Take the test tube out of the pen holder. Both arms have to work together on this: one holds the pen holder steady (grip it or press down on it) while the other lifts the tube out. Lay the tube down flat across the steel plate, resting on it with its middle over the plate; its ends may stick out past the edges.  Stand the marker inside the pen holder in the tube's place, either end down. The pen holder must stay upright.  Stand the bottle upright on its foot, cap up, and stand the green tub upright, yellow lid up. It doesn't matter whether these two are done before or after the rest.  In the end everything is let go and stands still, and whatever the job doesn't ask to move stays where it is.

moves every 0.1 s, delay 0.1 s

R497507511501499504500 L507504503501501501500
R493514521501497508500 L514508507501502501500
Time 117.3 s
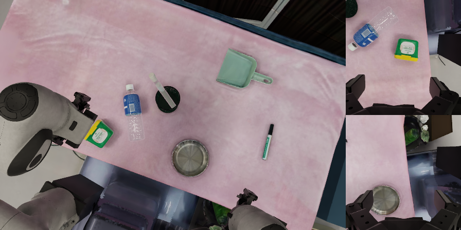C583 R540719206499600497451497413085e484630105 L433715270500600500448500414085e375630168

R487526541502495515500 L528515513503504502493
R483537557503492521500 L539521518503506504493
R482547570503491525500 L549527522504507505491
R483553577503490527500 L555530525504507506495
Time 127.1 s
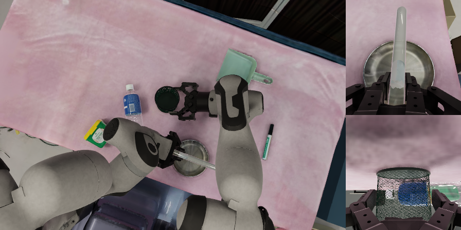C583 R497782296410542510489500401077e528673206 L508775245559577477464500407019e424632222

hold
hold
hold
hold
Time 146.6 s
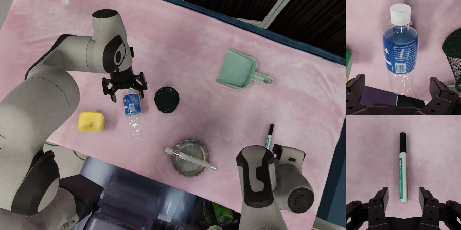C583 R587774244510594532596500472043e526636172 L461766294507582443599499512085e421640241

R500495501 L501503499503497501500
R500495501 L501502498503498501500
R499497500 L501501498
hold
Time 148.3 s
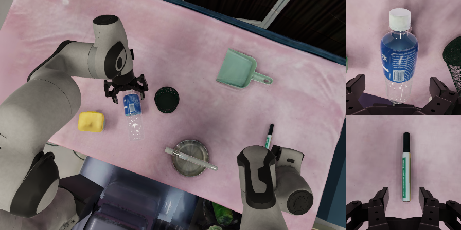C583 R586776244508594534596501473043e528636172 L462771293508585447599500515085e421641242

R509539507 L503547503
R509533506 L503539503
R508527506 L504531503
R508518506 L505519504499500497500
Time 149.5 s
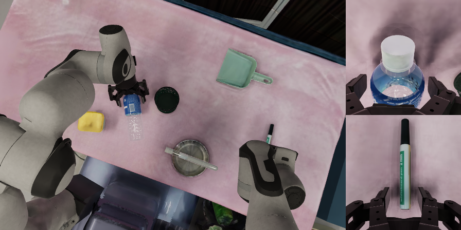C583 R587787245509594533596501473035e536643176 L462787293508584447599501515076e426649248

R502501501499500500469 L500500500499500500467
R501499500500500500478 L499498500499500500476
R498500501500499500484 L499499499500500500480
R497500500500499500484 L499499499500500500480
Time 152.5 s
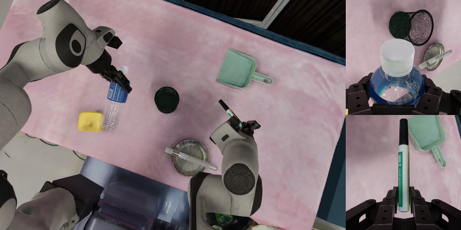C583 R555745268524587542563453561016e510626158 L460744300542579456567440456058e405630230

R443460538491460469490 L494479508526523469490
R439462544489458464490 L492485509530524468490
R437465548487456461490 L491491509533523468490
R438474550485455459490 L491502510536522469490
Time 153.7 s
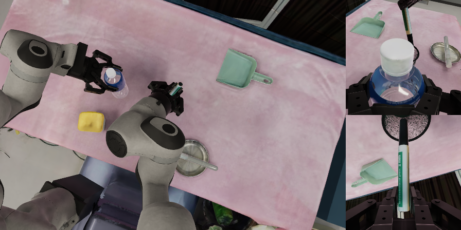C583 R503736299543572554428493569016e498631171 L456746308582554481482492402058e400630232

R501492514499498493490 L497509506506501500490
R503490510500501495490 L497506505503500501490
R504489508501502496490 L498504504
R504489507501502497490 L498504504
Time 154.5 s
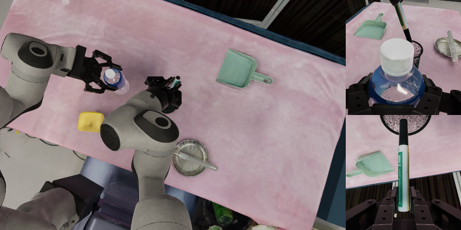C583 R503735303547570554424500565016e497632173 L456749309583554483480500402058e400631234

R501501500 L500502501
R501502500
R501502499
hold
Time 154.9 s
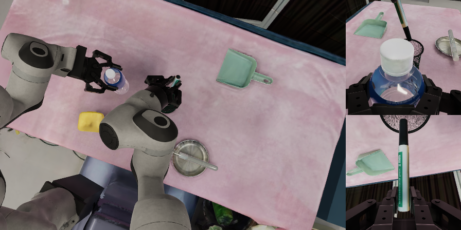C583 R503735303547569554424500565016e497632174 L456749309582554483480500402058e400631234

hold
hold
hold
hold
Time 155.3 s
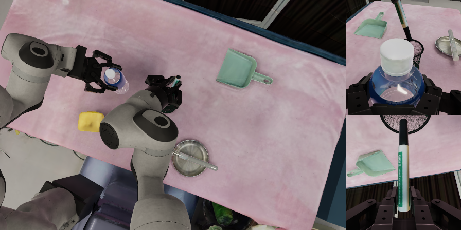C583 R503735303547570554425500566016e497632174 L456749309582554483480500402058e400631234

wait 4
R498515498 L500505500
R495530497 L501510501
R492549495 L501514501
R490564494 L501516501
R490564493 L501515501
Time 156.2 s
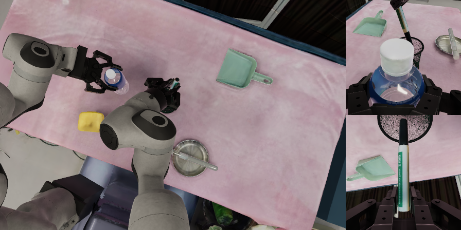C583 R502742302548570553425501566016e496634177 L455752309582554483480499402058e400632236

R491559494 L502512501
R493542496 L502509502
R495528498 L502507502
R497513502503499501490 L502504502
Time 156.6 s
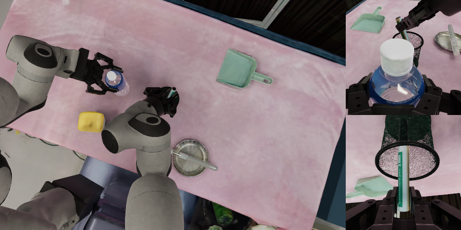C583 R500760299549570552426502567016e494639184 L455756309582555482479499402058e401633238

R497505504503499501490 L502502502
R498501504502498501490 L502500502
R498500504 L502500502
R498501503502498501520 L501501501501499500527
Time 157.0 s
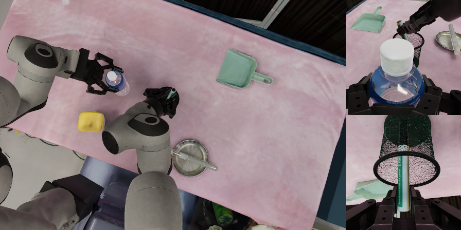C583 R499762299549570552426502567016e494640186 L455756309582554482479499402058e401634239

R498502503502498501520 L500501500501499500527
R498502502501499501519 L500501500500499500527
R499502501501499501511 L499500499500500500518
R499502501 L499500498500500500509
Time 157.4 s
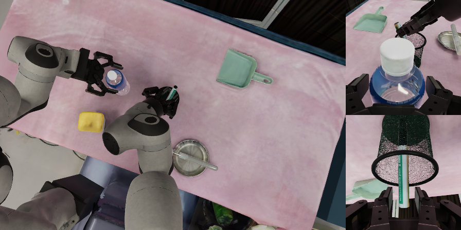C583 R499762299548569554425501566034e494640186 L456756310582554483480500402080e401634239

hold
hold
hold
hold
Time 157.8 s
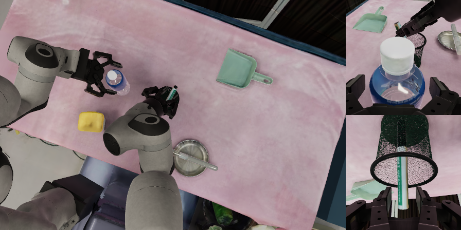C583 R499762300547569554425500566035e494641186 L456757309582554483480500402085e401634239

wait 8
R494491493 L489494502
R489482486 L477491504
R484469480 L464486506
R481459473 L454482506
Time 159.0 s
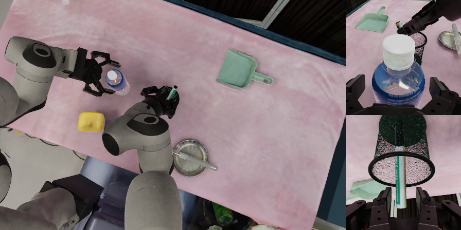C583 R497761300547569555424499565035e494640185 L453756311582555485482501402085e400633239

R485459471 L452475504
R492463471498502498500 L453469504498503499500
R500475475497502497500 L464471503498503500500
R504486478496502496500 L474476502497503500500
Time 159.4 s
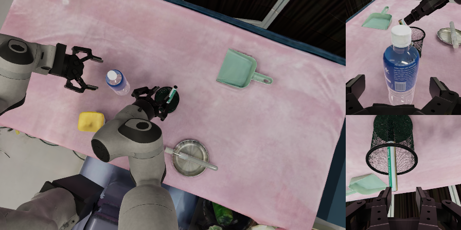C583 R491751297544569557424496565035e493636179 L439750313583555487483502402085e396632236

R506493481496502496500 L486484499496503501500
R506496483496502497500 L495491497496503501500
R505496484497502497500 L498496497496503501500
R504495485497502497500 L499498496495503501500
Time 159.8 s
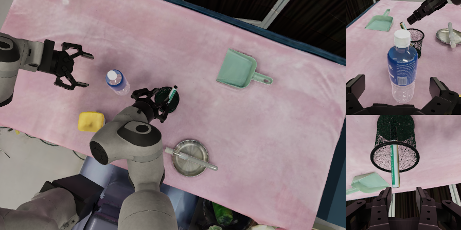C583 R491750295545570556424497565035e494634177 L434746314583555488483504402085e394631234

R503494488498501497500 L499498496495503501500
R502495491 L499498496495503501500
R501496495 L498498499496502501500
R501499498 L498499501
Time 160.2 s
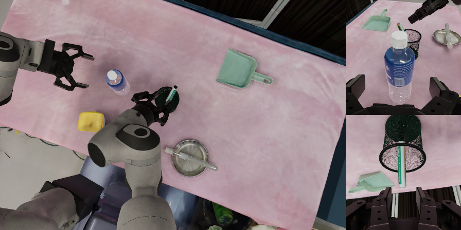C583 R492749292547569554425500566035e494633175 L434745313582554485481501402085e394630234

L499501502
R500502502 L500503501
R499502502 L501504501
R499502502 L501503500
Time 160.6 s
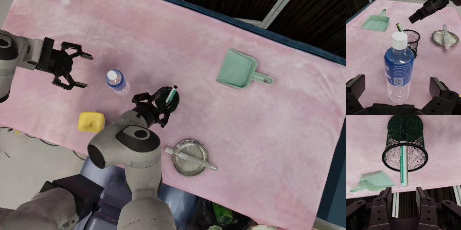C583 R493748292548569554425500566035e494632174 L434744313582555483481500402085e394631234

R499502502
R499502502
R499502502
R499502502
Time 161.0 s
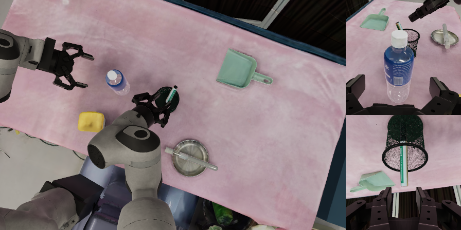C583 R493748291548569554425500566035e494632174 L434745313582555483480499402085e394631235

R499502502
R500502502
R500501502
R500501502
R500500503
R500500503
R500500503
R500500503
R500500502
hold
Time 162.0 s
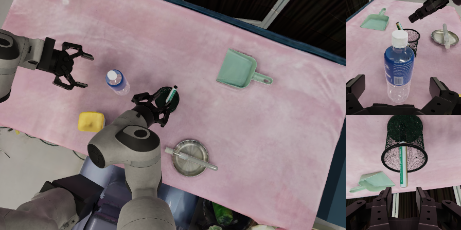C583 R492749292548569554425500566035e494633174 L434745314582555483480499402085e394631235

hold
hold
hold
hold
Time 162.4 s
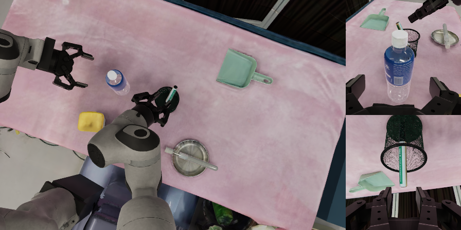C583 R492749292548569554425500566035e494633174 L434745314582555483480499402085e394631235

hold
hold
hold
hold
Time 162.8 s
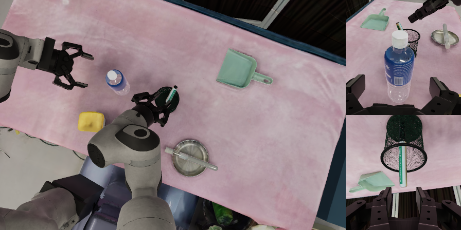C583 R492749292548569554425500566035e494633174 L434745314582555483480499402085e394631235

hold
hold
hold
hold
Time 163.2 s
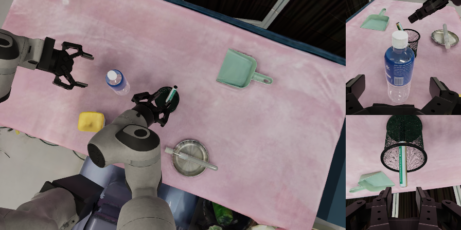C583 R492749292548569554425500566035e494633174 L434745314582555483480499402085e394631235

done
